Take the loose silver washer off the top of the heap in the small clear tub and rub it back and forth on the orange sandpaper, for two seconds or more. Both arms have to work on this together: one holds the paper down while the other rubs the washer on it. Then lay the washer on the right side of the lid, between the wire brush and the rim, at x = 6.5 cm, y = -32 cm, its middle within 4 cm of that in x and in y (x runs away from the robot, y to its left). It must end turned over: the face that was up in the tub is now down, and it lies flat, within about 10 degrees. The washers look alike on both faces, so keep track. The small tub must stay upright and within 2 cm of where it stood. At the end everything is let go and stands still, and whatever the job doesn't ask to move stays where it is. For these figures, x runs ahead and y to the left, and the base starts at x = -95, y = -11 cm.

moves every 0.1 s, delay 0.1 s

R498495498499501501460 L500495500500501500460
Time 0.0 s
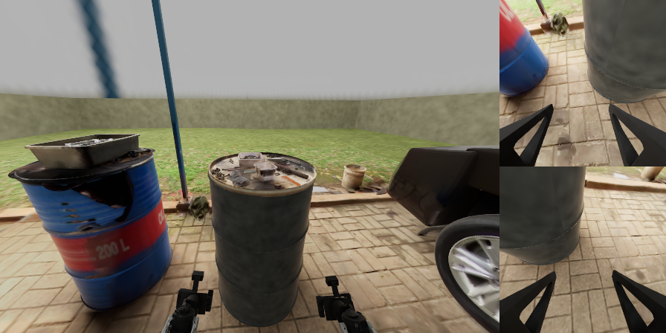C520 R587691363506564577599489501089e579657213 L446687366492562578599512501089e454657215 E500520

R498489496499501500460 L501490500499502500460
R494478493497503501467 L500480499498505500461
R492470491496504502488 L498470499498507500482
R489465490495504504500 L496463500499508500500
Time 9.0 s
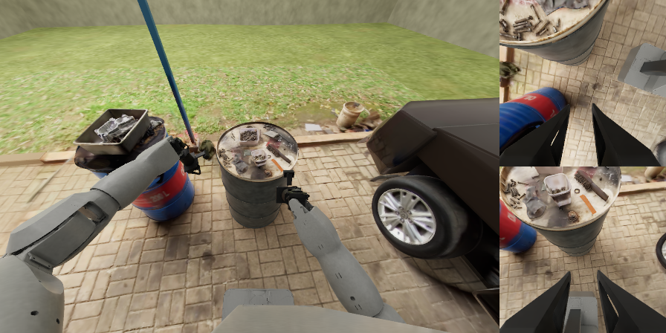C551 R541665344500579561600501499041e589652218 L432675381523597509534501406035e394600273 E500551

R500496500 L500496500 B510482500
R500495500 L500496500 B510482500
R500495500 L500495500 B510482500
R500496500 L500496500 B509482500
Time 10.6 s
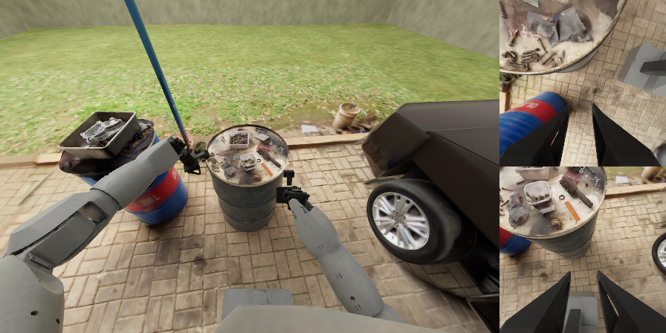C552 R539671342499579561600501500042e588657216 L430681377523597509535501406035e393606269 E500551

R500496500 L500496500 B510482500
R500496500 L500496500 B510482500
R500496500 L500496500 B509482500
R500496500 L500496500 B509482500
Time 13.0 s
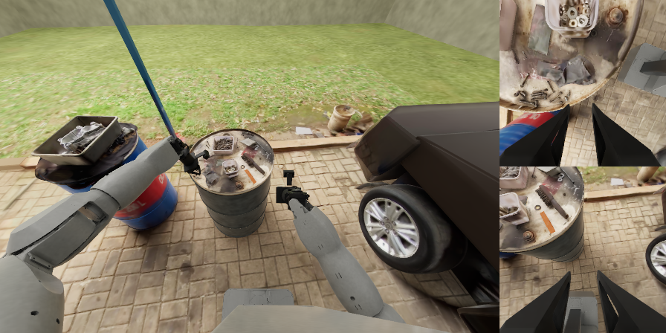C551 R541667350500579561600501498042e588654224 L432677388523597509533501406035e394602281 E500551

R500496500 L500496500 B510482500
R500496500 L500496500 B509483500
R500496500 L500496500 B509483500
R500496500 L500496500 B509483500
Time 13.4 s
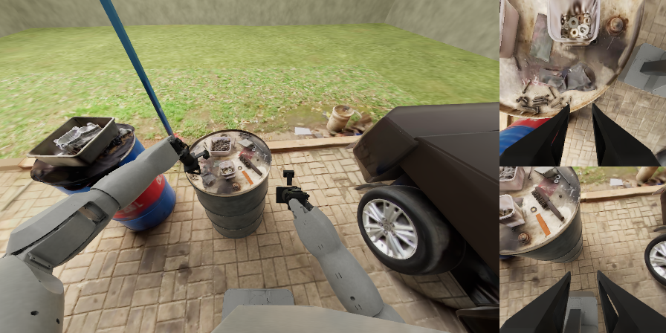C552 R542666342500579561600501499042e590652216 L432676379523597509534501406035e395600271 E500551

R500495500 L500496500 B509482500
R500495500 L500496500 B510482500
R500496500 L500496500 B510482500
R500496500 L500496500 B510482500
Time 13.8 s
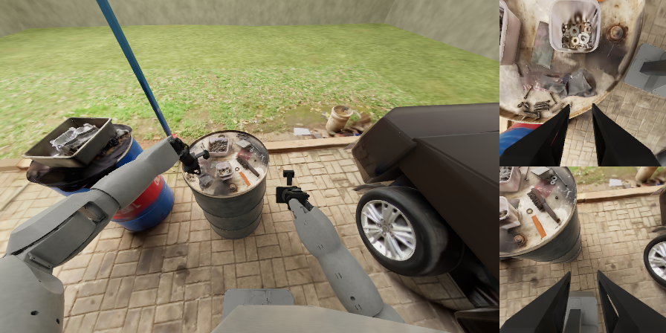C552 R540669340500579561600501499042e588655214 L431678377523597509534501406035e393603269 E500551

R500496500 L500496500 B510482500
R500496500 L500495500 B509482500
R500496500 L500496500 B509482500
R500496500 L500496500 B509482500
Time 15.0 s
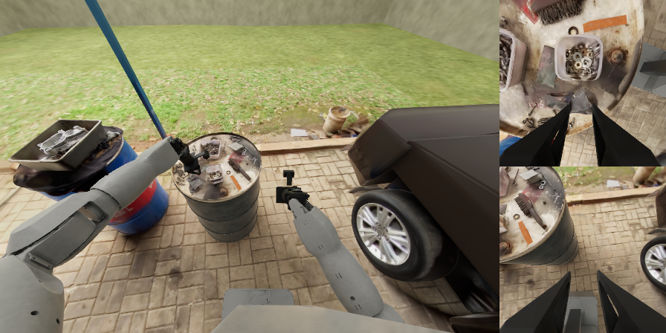C552 R543665341501579561600501497042e589651214 L435675380523597508532501405035e395599273 E500551

R500496500 L500496500 B509482500
R500496500 L500496500 B510482500
R500496500 L500496500 B510482500
R500496500 L500496500 B510482500
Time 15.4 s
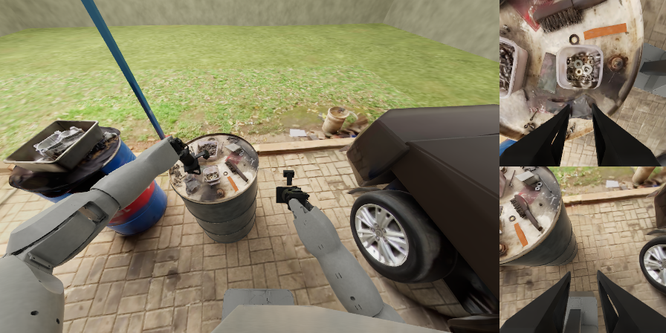C552 R541666345499579561600501500042e589652219 L431676381523597509534501406035e394600273 E500551

R500496500 L500496500 B510482500
R500496500 L500496500 B509482500
R500496500 L500496500 B509482500
R500495500 L500496500 B509482500
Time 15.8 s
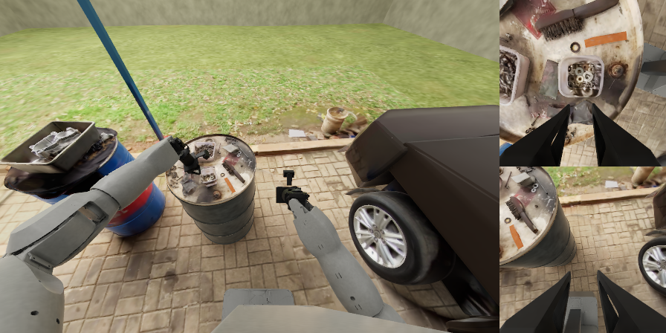C552 R538668344499579561600501500042e586655218 L428678380523597509534501406035e391603272 E500551

R500495500 L500496500 B507487500
R500496500 L500496500 B505491500
R500496500 L500496500 B503495500
R500496500 L500496500
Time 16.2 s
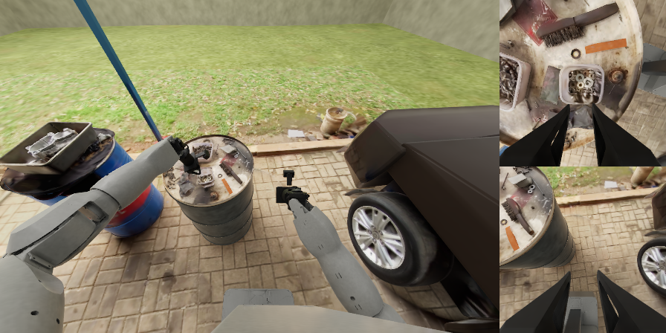C551 R541663343500579561600501499042e589649217 L432673380523597509534501406035e394597272 E500551

R500496500 L500496500
R500496500 L500496500
R500496500 L500495500
R493498502501497500460 L503496502499500502500
R486501503502496500460 L506497504498500504500
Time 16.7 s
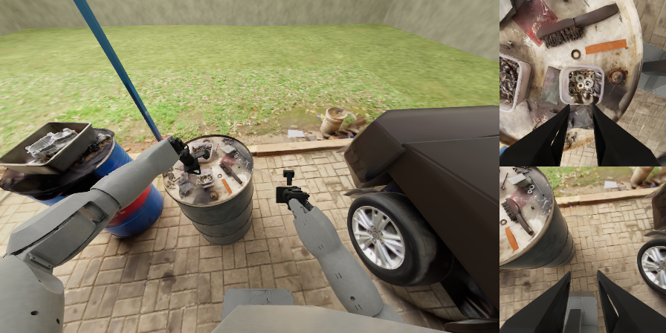C551 R540663343499579562600501500027e589649217 L432673379522597509534501406035e395597273 E500551

R476506505503493500473 L513499508498500507500
R472507510504493501494 L518496513498501508500
R475505510504493501500 L518493514498501507500
R476505511504493500500 L515496512499500505500
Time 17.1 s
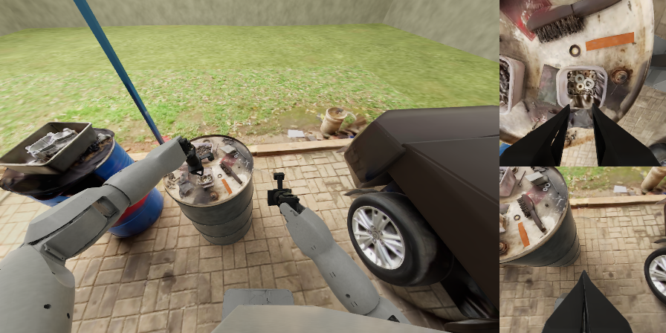C551 R529668344491576564599503510000e592648221 L436676381511599504533500406035e400598277 E500551

R472507510505492500500 L511500509499500504500
R470508511505492501500 L507504506499500504500
R470507511505492501500 L503507504
R471506512505492500500 L502509503
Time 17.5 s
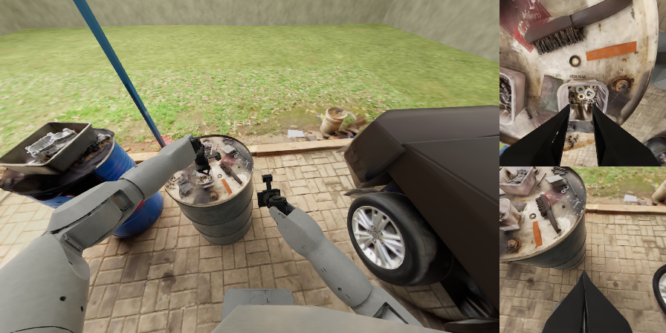C551 R516673347483572568598503522000e593647227 L441680383507600502533500406035e406599282 E500551

R470506511504492500500 L500511502
R469506511504492501500 L500510501
R469507512505492501500 L500512499
R469506511505492501500 L502511499
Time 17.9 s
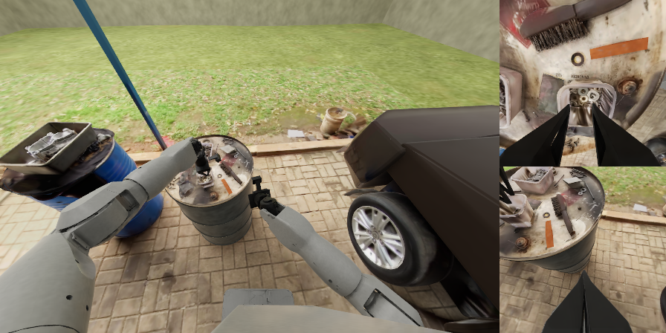C551 R504679350474567569594502533000e592646234 L439685384506600503534501406035e408600282 E500551

R467506511505492501500 L503507499
R467505512505492501500 L502503500
R467505511505492501500 L501501500
R481500508503496501500
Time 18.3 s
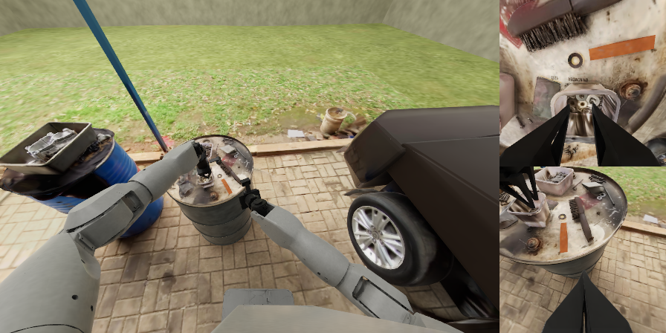C551 R491684353465563570590501544000e589645240 L439688384506600503534501406035e410602282 E500551

R484499507502496501500 L501497500
R482501507503495501500 L501496500
R480502507503495500500 L500496500
R485500507502497500500 L501495500
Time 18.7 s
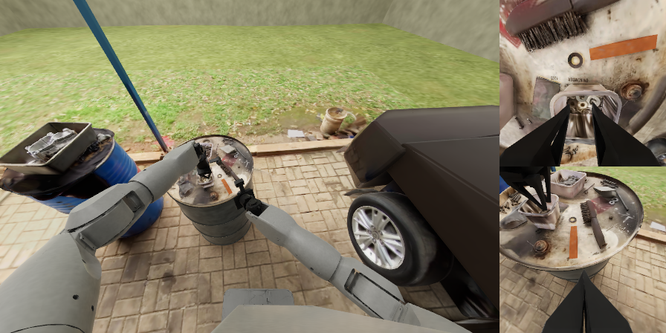C551 R485687355461561570587500549000e586644244 L439688384506600503534501406035e410602282 E500551

R485497505502497501500 L501495500
R488496504502497501500 L500496500
R491496503 L499496500
R493497503501498500500 L500496500
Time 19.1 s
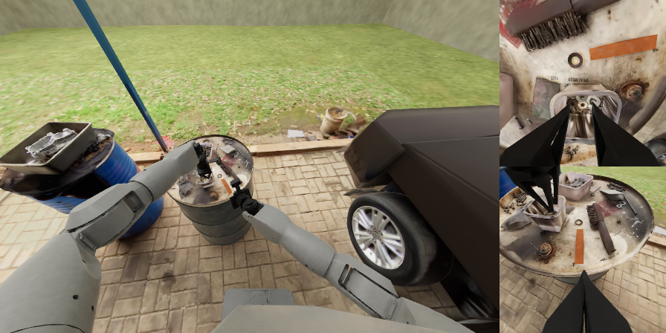C551 R480688356458559569586500551000e583643246 L439688384506600503534501406035e410602282 E500551

R492497503 L500496500
R491497503501497500500 L500496500
R491497503502497500500 L500496500
R495495503 L500496500
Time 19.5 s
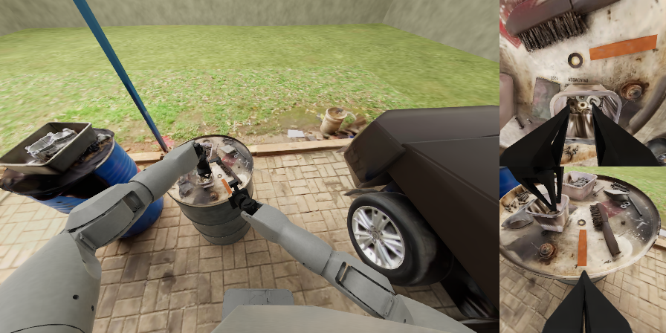C551 R477689357456558569584500554000e582643248 L439688384506600503534501406035e410602282 E500551

R499494502 L500496500
R499494501 L500495500
R499495501 L500496500
R499495501 L500496500
R499494501 L500496500
R499494501 L500496500
R499495500 L501496500
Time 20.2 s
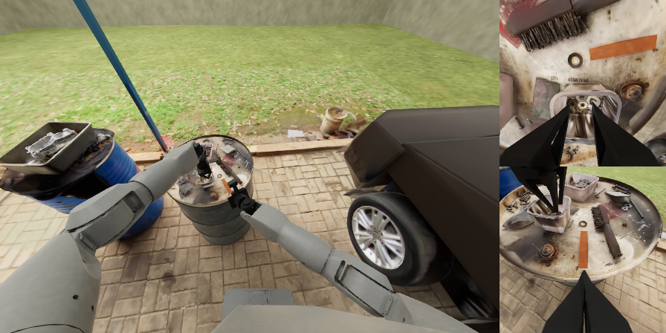C551 R477689357456557569584499554000e582643248 L439688384506600503534501406035e410602282 E500551

R499496500 L500496500
R500496500 L500495500
R500496500 L500495500
R500496500 L500496500
R500496500 L500496500
R500496500 L500496500
R500496500 L500496500
R500496500 L500496500
R500496500 L500496500
R500496500 L500505500
R500496500 L501514500
R500496500 L502515498
R500496500 L504512497
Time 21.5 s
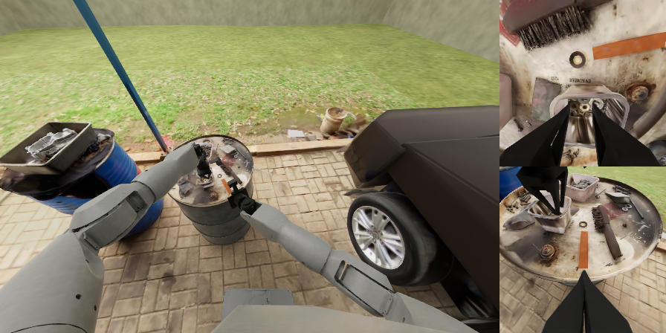C551 R477689357456557569584499555000e582643248 L439693385506600503534501406035e412603283 E500551

R500496500 L502507499
R500496500 L502504501
R500496500 L501502499
R500496500 L501502498
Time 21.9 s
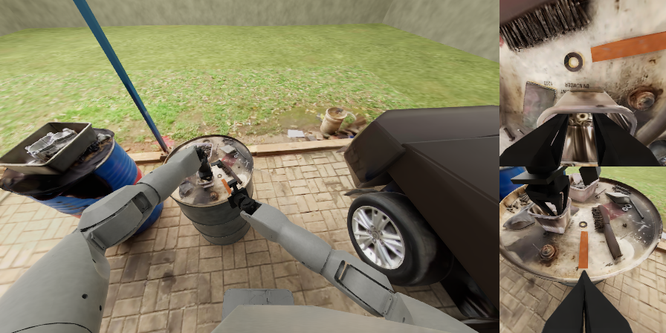C551 R477689357456557569584499555000e582643248 L440696384506600503534501406035e414605283 E500551

R500496500 L500501498
R500496500 L501500499
R500496500 L500499499
R500496500
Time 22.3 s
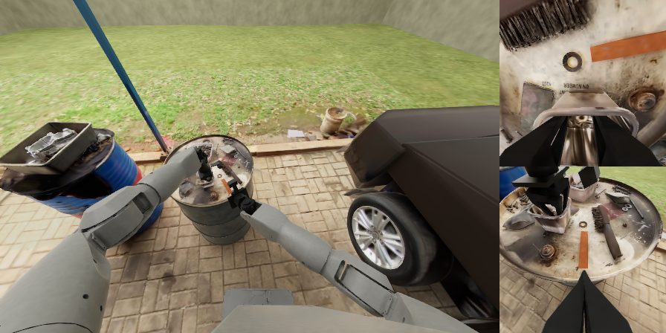C551 R477689357456557569584499555000e582643248 L440697384507600503534500406036e415605283 E500551

R500495500 L500498499500500501464
R500496500 L501498499500500501464
R500496500 L500498499500500500478
R500495500 L500498499500501500478
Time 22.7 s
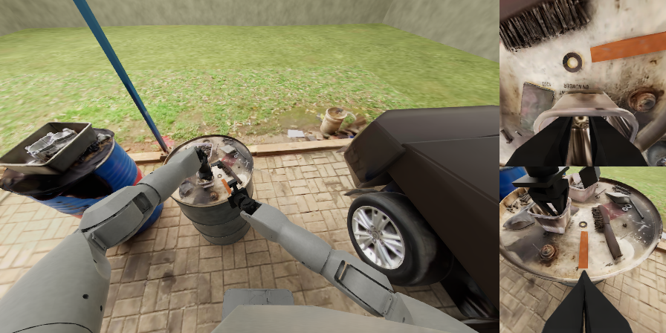C551 R477689357456557569584499555000e582643248 L440697384507600503534501406023e414605283 E500551

R500496500 L500495499500501501478
R500496500 L501491499
R500495500 L499474500
R500496500 L499458501
R500496500 L497451503
R500496500 L492449509
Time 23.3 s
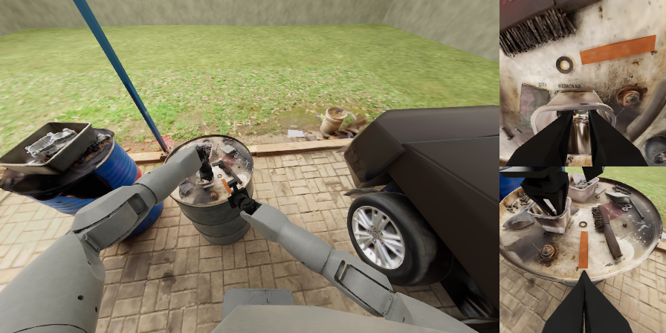C551 R477689357456557569584499555000e582643248 L442689382506600501533499405023e410603282 E500551

R500496500 L493466507
R500496500 L497482504
R500496500 L498491502
R500496500 L500495500
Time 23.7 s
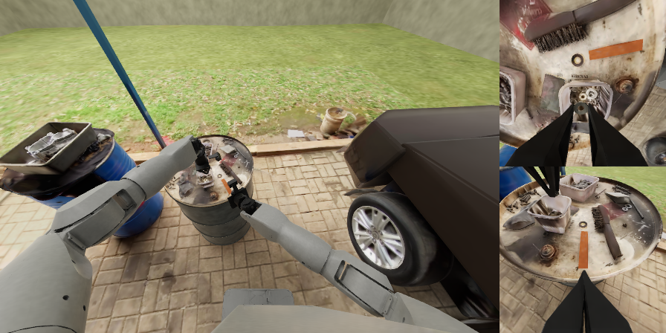C551 R477689357456557569584499555000e582643248 L440680384506600504533501406023e406599282 E500551

R500496500 L500494501
R500496500 L500494501
R500496500 L500494501
R500496500 L500494501
R500496500 L500494501
R500496500 L500495500
R500496500 L500496500
R500496500 L499496500
R500496500 L499496500
R500496500 L507495497500498499490
R500496500 L514495495500497498490
R500496500 L525495491501496497490
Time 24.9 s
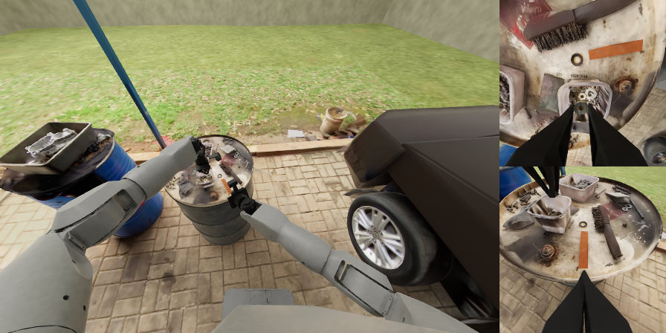C551 R477689357456557569584499555000e582643248 L441679384506600503536501407023e406599281 E500551

R500496500 L533497486501496497490
R500496500 L531499485500496497490
R499496501 L529505487499496499490
R498497502 L532509490499496501490
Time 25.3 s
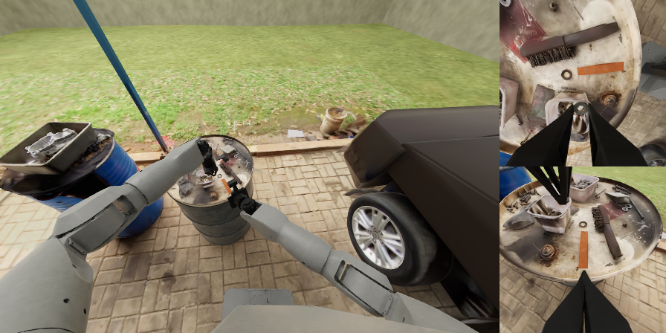C551 R477689357456557569584499554000e582643249 L453680379509599505541501409023e407602280 E500551

R498497502 L526507493
R496497506500501500500 L522515496497500503490
R494498508 L515521500497500505490
R494498508 L511517502498499505490
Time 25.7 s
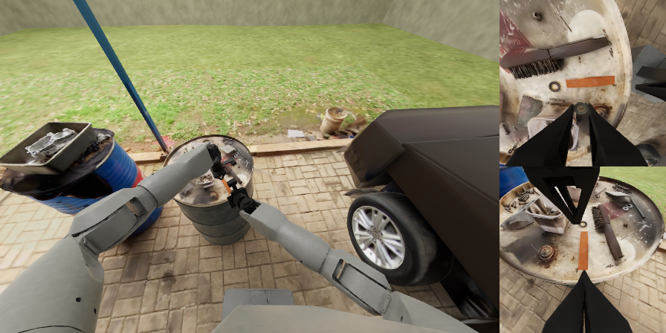C551 R476690359456558569584499554000e580642250 L461688377504600502543500410023e413606281 E500551

R493497509500501501500 L511512502499500502490
R494499509 L507511502499500502490
R494499508500502500500 L503511502
R496497505 L500506501e510504499
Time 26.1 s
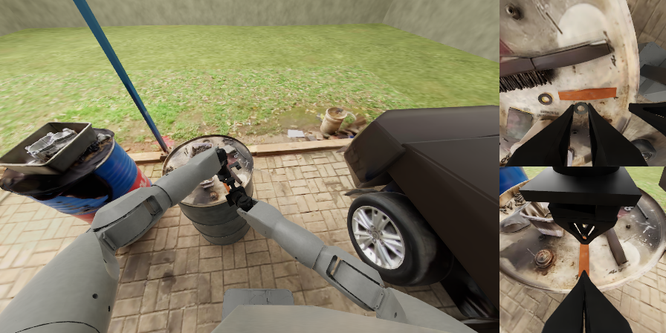C551 R473692362457558569585500553000e576642252 L465694377501600500544499410023e420608283 E500551

R497499504 L501503501e507504497
R498502504 L501505499
R499502504 L500507496
R500501503 L502503496
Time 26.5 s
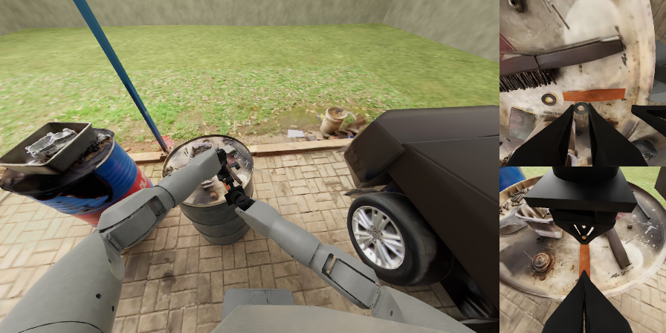C551 R473693363458558570585499552000e574642252 L463696378500600501544500410023e422610283 E500551

R499501501 L502499499
R499502500 L501497500
R500502500 L501497500
R500501500 L501497500
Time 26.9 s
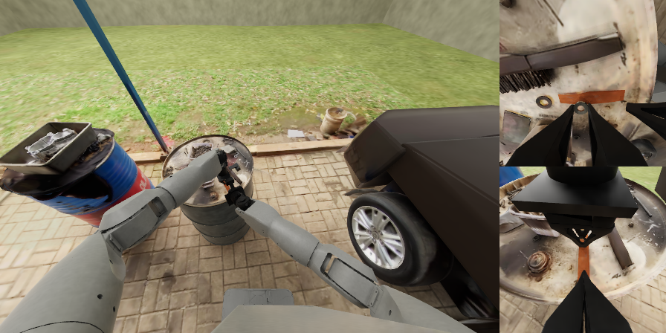C551 R473695364458558570585499552000e573642253 L464697378500600500544500410023e422610283 E500551

L501497500
R499497500 L501496500
R499496499 L501496499
R499496499 L500496499
R500496500 L499496500
R500496500 L499496500
R500496499 L500496500
R500496499 L500496500
R500497500 L500496500
R500497500 L500496500
R500496500 L500496500
R500496499 L500496500
R500496500 L500496500
R499499502 L500497500
R498500504 L500498500
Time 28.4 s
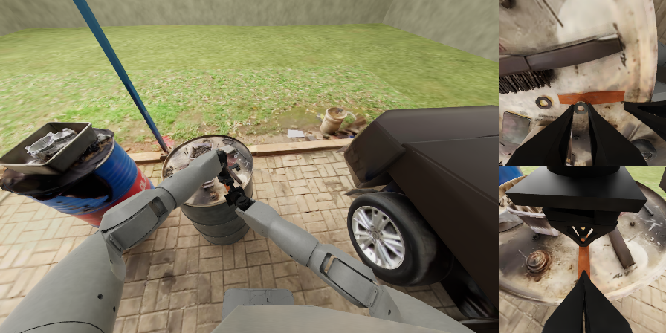C551 R472696364458557570585500552000e572641253 L464697378500600500544500410023e423610283 E500551

R498503504 L500499501
R498504504 L501500501
R500505502 L501500501
R502506500 L502500501
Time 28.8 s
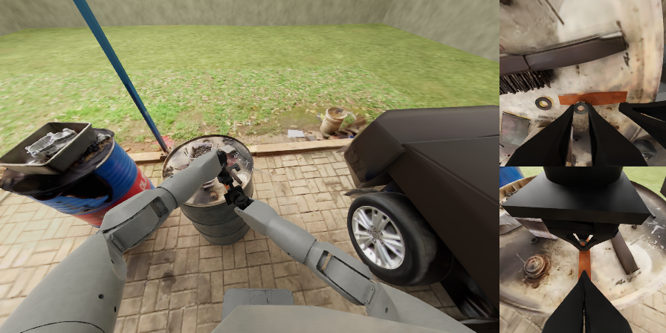C551 R471697366457556571585500552000e570641254 L464698378500600500544500410023e423611283 E500551

R503506497 L501500500
R503506495 L501501500
R503507494 L501501500
R504508494 L501501500
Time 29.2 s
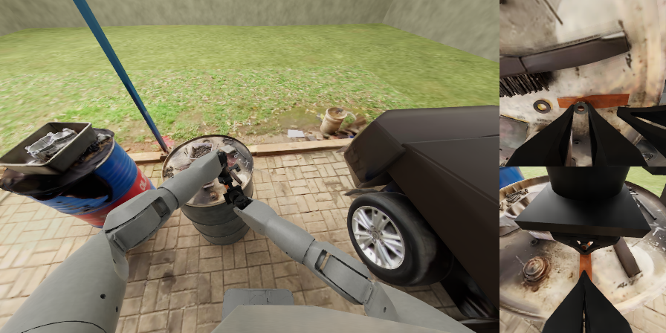C551 R470697367457555571585499552000e569641254 L463700379500600500544500410023e424611283 E500551

R504508494 L501500500
R504508493 L501500500
R504508493
R504508493 L500498499
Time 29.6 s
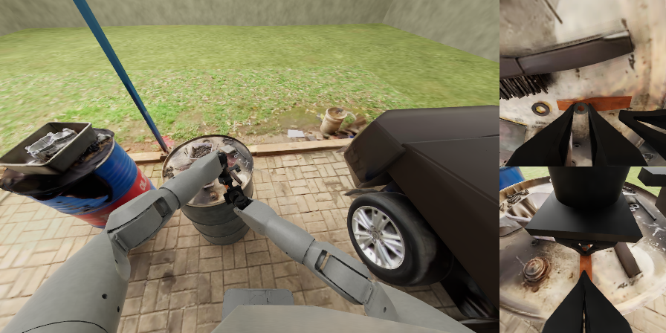C551 R470696367457555572585499552000e569641254 L464701379501600501544500410023e425612283 E500551

R504508494 L501497499
R504508494 L501497499
R503507494 L500497499
R503507494 L500497499
R503507494 L500497499
R503507494 L500497499
R504507494 L500497499
R503507494 L500497499
R503507494 L500497499
R504507494 L500497499
R503507494 L500497499
R503507494 L500497499
R503507494 L503496495
R503506494 L506496490
R503506494 L507496487
R503507494 L508495486
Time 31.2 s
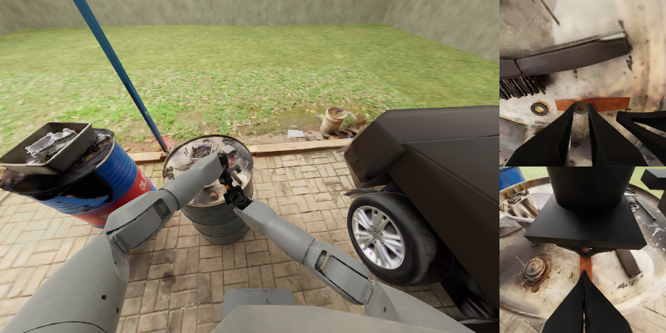C551 R470696367457554572585499552000e569641254 L465701377500600502544502410023e424612282 E500551

R504507494 L501495495
R503507494 L496494504
R503507494 L491493515
R504506494 L486493521
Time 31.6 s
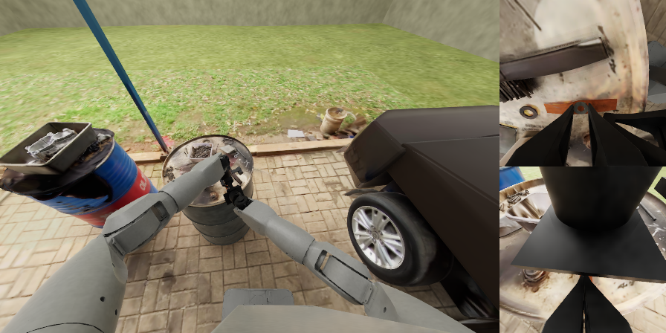C551 R470696367457554572585499552000e569641254 L467701375502600499543498410023e424612282 E500551

R503507494 L485493521
R503507494 L489493517
R503506494 L496495506
R503507494 L501496499
